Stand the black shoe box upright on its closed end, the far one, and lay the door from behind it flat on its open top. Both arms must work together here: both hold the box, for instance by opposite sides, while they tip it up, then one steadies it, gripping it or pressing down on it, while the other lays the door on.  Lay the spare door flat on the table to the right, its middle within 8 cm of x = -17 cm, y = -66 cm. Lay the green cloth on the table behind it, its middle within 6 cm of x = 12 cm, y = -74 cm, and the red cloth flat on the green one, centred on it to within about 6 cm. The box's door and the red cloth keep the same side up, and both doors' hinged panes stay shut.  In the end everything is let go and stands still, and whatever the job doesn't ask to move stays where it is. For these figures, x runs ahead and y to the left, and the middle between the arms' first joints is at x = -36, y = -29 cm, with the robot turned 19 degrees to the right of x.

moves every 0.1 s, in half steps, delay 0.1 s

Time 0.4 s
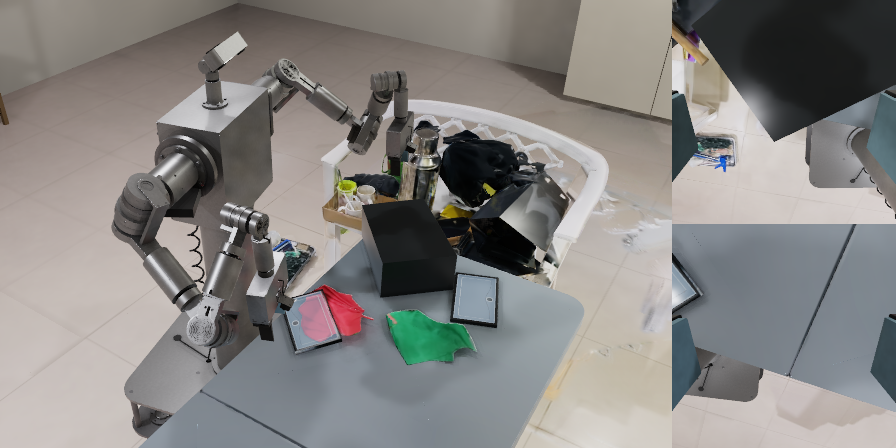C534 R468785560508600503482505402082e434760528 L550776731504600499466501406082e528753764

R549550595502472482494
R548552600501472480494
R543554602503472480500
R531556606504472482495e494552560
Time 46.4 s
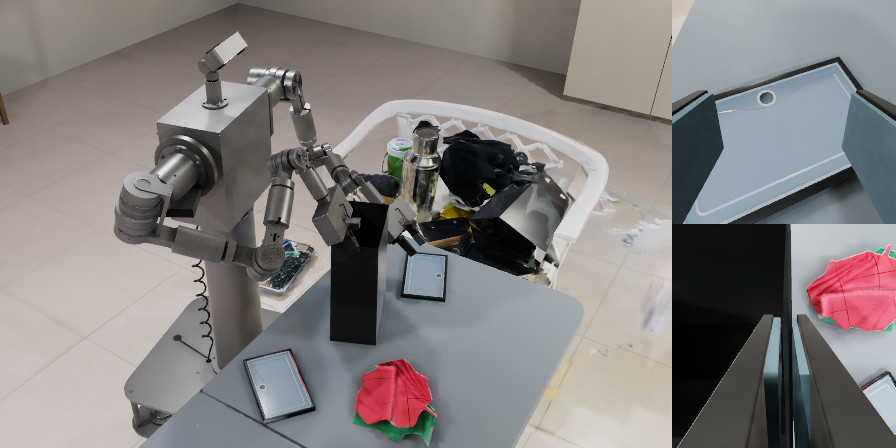C534 R514773616548587488482496402003e463751580 L567827692567564462451501413061e490790773

L545524465498482501508
L561532451498474501506
L565532445500472500509
L567532444500472500507
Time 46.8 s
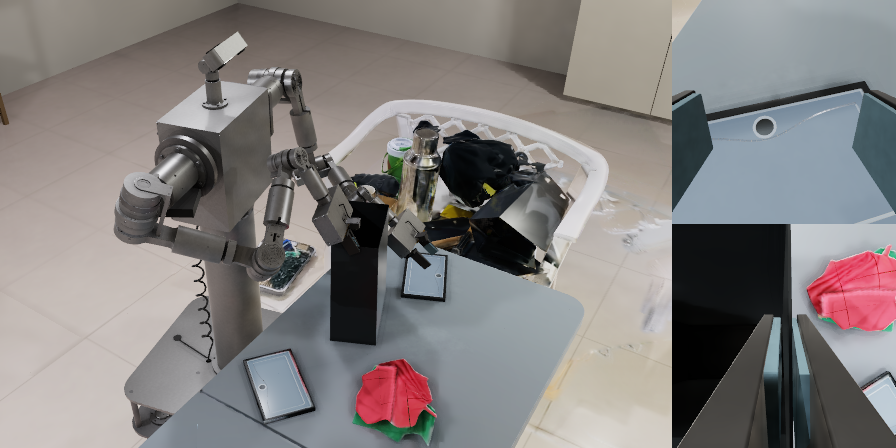C534 R514773616548587488482496402003e463751580 L579834683573564475467500406073e492790755

L563536450498474501508
L557534452498476501506
L538536469500486500500
L522532484500494500500
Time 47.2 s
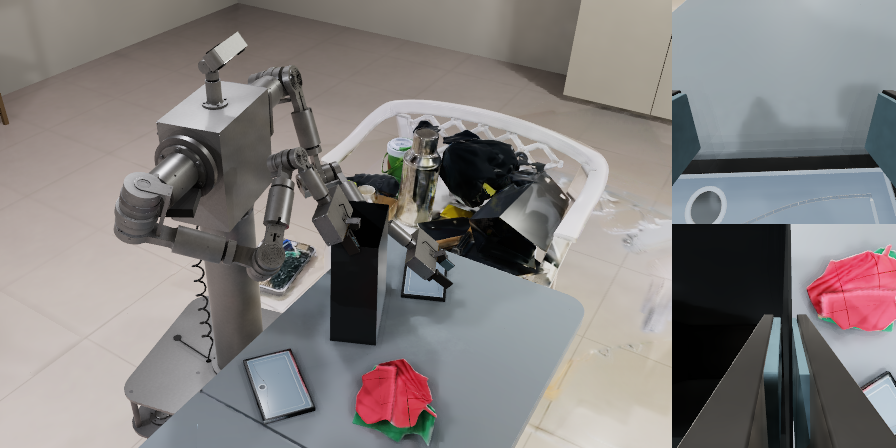C534 R514773616548587488482496402003e463751580 L590841672576563485482499402080e498783735

L511532496e525474481
L506526500e523480492
L504512501
hold
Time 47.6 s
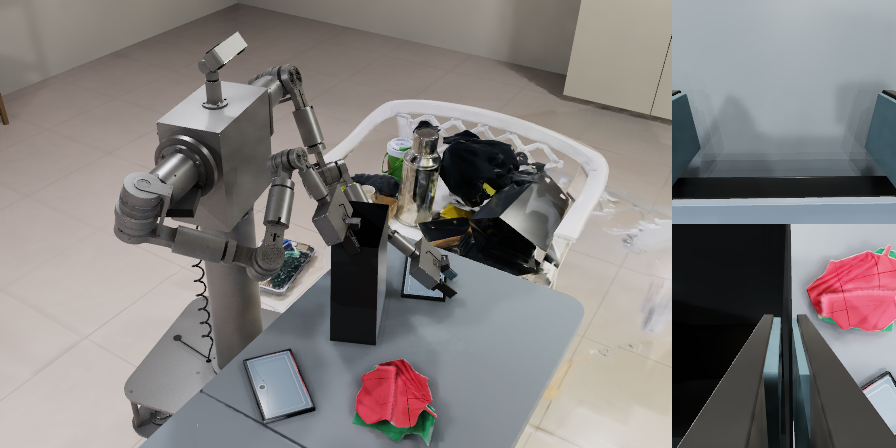C534 R514773616548587488482496402003e463751580 L592848673576564488485499401080e501780731

L484500502501504504500
L469502507502508506500
L443504514503522516500
L423506517508534527500
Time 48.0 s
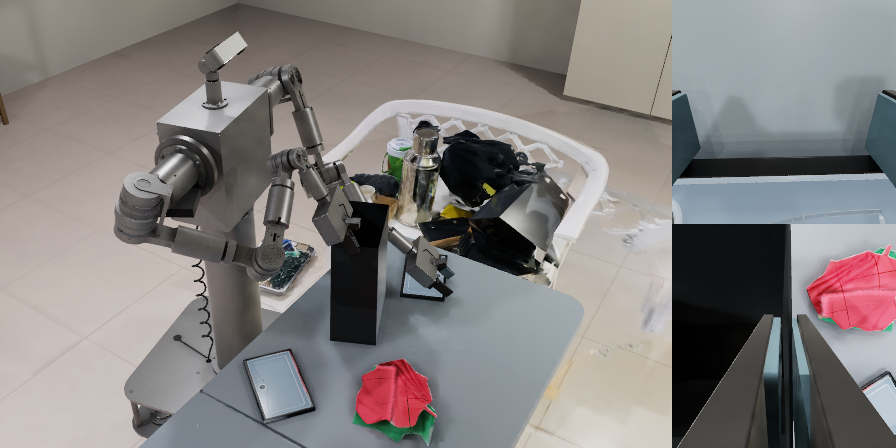C534 R514773616548587488482496402004e463751580 L585847673571569482476499403080e500783737

L420506520510534528500
L421504524512536528500
L423502528513538525500e522494567
L423506534515536524500
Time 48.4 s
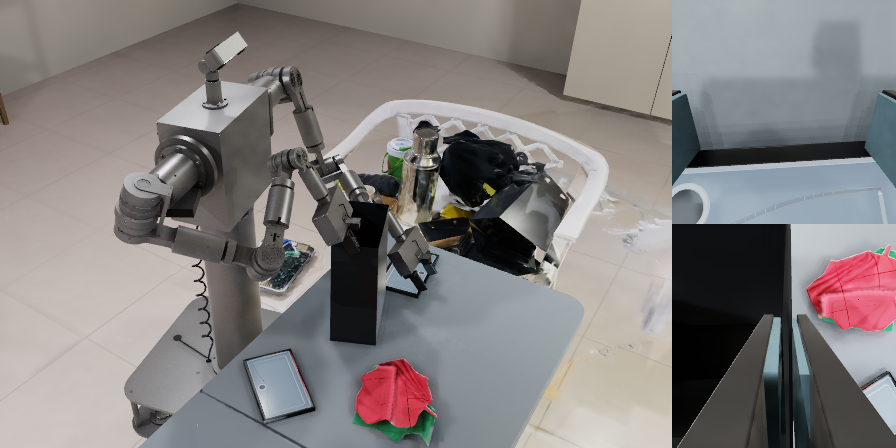C534 R514773616548587488482496402004e463751580 L568847678548583472450499413080e501785752

L425508535517534524500
L500500500500500500500
L500500500500500500500
L512518498500492500500
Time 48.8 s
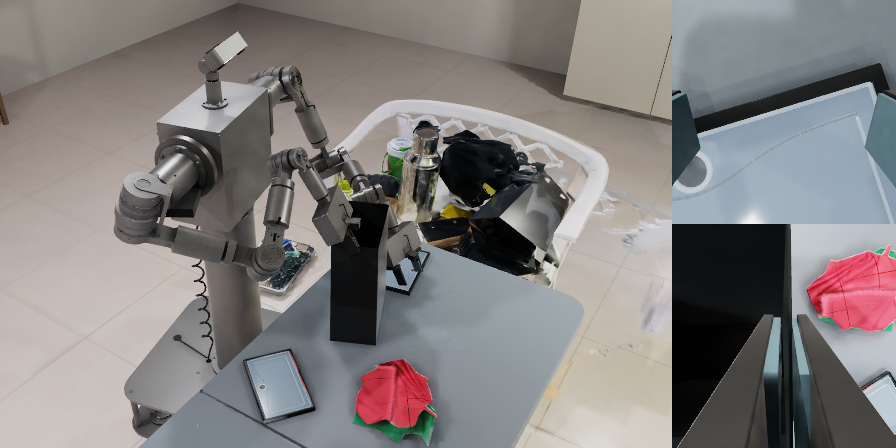C534 R514773616548587488482496402004e463751580 L561847681537588472439500421080e504784758

L509502495
L509518497
L510502492
L502520499e504496488
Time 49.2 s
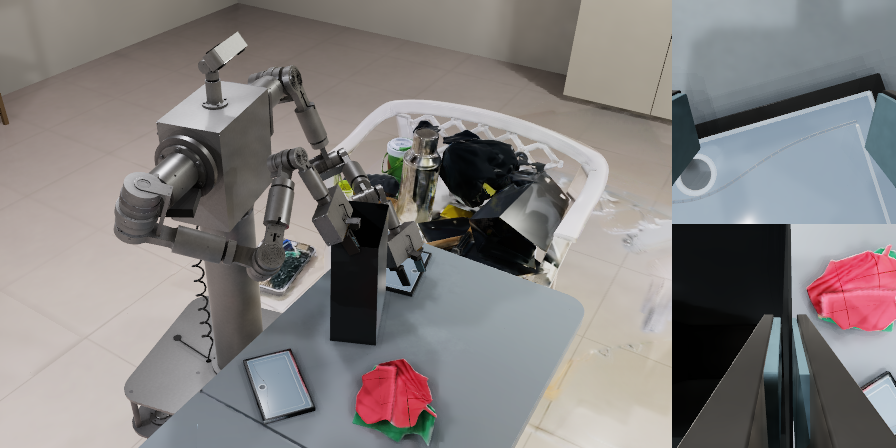C534 R514773616548587488482496402004e463751580 L563847680538588471440500420080e504784756

hold
hold
hold
L503502514
L506504528
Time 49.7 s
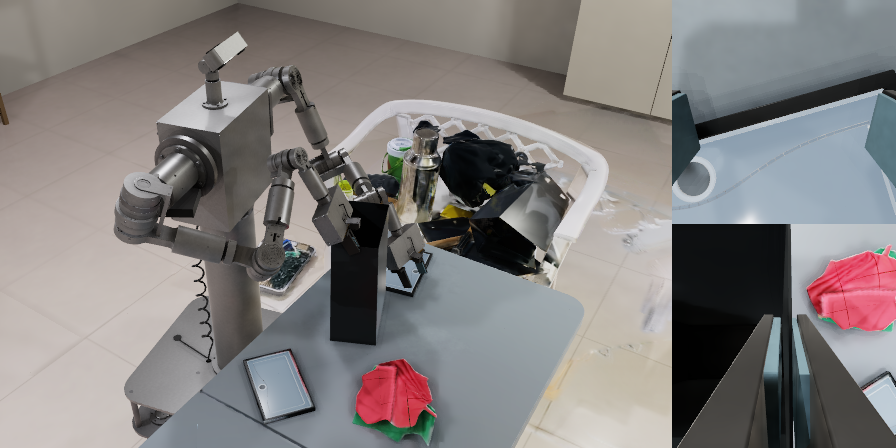C534 R514773616548587488482496402004e463751580 L563847680538588470439499421080e504783758

L511504543
L512504551
L500500500500500500500
L500500500500500500500
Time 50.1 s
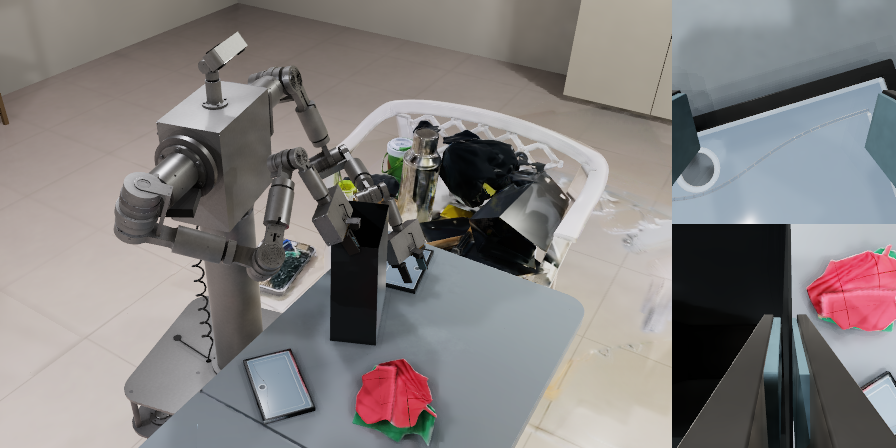C534 R514773616548587488482496402004e463751580 L565847684538588470439499421080e505783761

L498508518
L501506515
hold
hold
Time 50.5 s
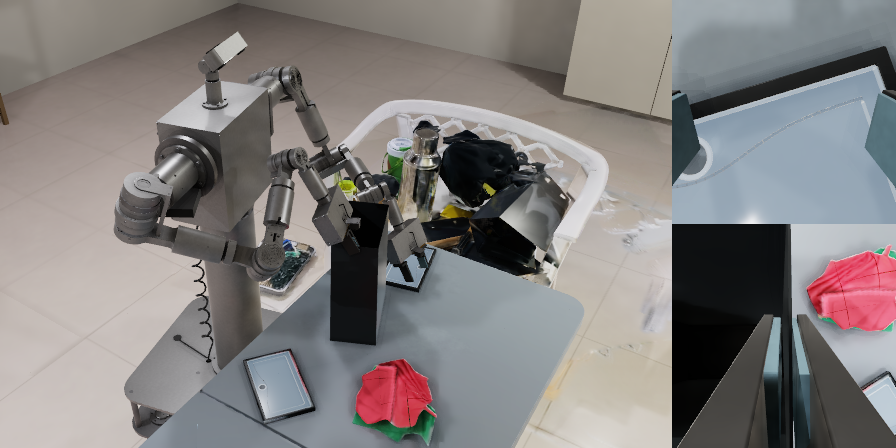C534 R514773616548587488482496402004e463751580 L565847686538588471439500420080e505783763

hold
L502502516
L504502530
L504502541
L505502549503498501500
L505502543
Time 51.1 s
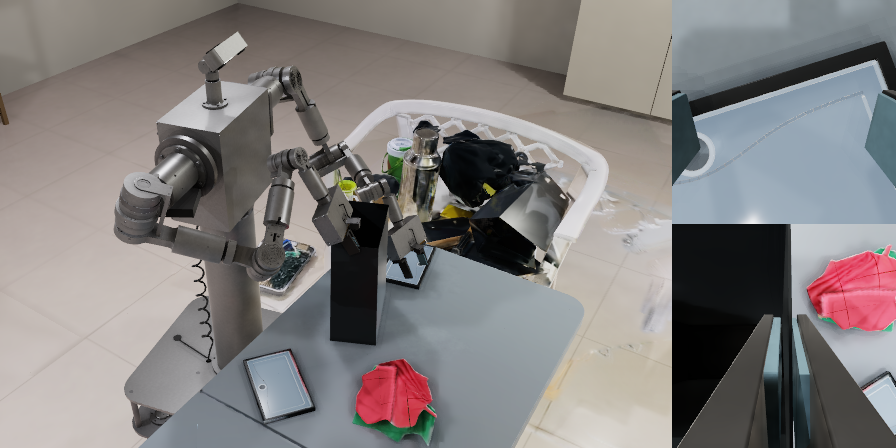C534 R514773616548587488482496402004e463751580 L565847693537588470439499421080e504782768

L503502533
L500484519
L500466506
L488444496499490496500
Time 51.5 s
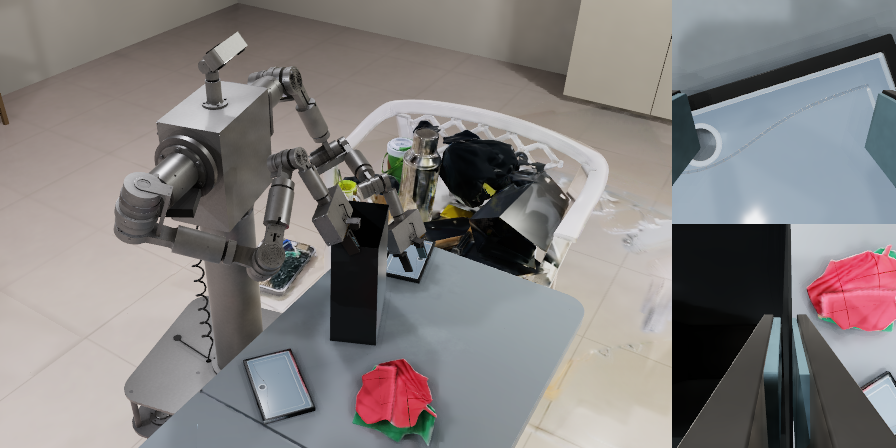C534 R514773616548587488482496402004e463751580 L565845699537589472440500420080e504782772

L476426492495478493500
L469440490495476491500
L468456488495478491500
L473470489496484495500
